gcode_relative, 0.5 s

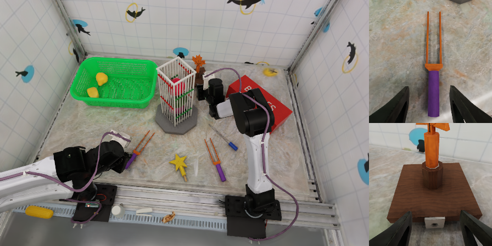R 553 -96 44, 87 33 -36, 35 -94 -1, 50. L 144 185 79, 59 -25 -77, -39 -92 0, 41. Camera -156 -47 829, 52 2 -85, 8 -100 2

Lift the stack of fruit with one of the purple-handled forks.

T1 G91 G1 X-34.4 Y-11.4 Z5.6 A-0.9 B2.5 C-0.4 S50.2
T2 G91 G1 X-9.7 Y-5.1 Z3.4 A-0.6 B0.6 C-2.3 S40.2
